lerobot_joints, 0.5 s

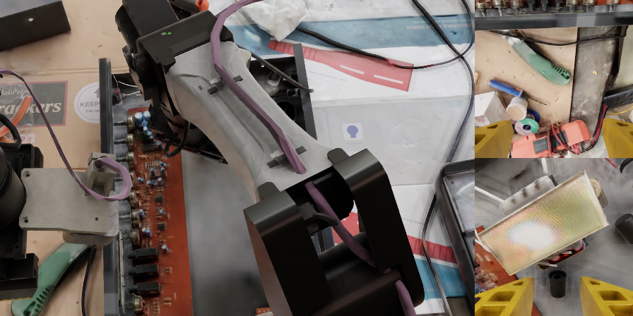R joints 25 137 115 -60 9 47, 458 29 41, 19 -8 -98, -39 -92 0, 33. L joints 6 96 87 -82 0 94, 291 196 179, -2 0 -100, -100 -5 1, 66. Camera 62 10 802, 44 -2 -90, -5 -100 0
{"right_j1.pos": 25.0, "right_j2.pos": 137.1, "right_j3.pos": 115.2, "right_j4.pos": -60.4, "right_j5.pos": 8.6, "right_j6.pos": 47.5, "right_grip.pos": 35, "left_j1.pos": 6.4, "left_j2.pos": 95.6, "left_j3.pos": 87.3, "left_j4.pos": -82.5, "left_j5.pos": -0.3, "left_j6.pos": 94.0, "left_grip.pos": 70}

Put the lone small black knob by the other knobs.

{"right_j1.pos": 25.3, "right_j2.pos": 137.4, "right_j3.pos": 113.1, "right_j4.pos": -58.5, "right_j5.pos": 8.3, "right_j6.pos": 47.0, "right_grip.pos": 36, "left_j1.pos": 6.4, "left_j2.pos": 95.6, "left_j3.pos": 87.3, "left_j4.pos": -82.5, "left_j5.pos": -0.3, "left_j6.pos": 93.9, "left_grip.pos": 71}
